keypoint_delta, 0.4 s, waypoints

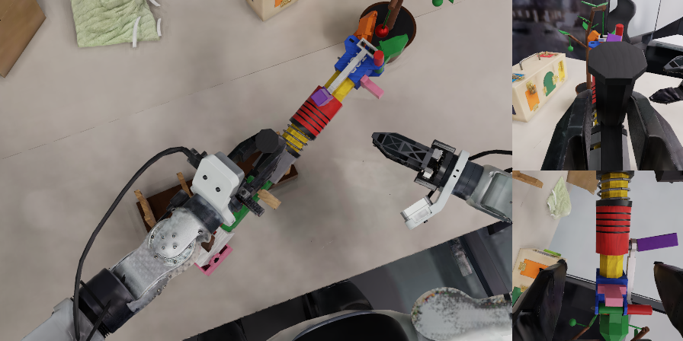R 169 722 266, -88 9 47, -23 -94 -25, 64. L 20 669 240, 68 0 73, 73 -2 -68, 22. Camera 940, 0 96 30, 100 0 0

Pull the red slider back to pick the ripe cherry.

R500500500500500500500500500 L510500512483500514515499485
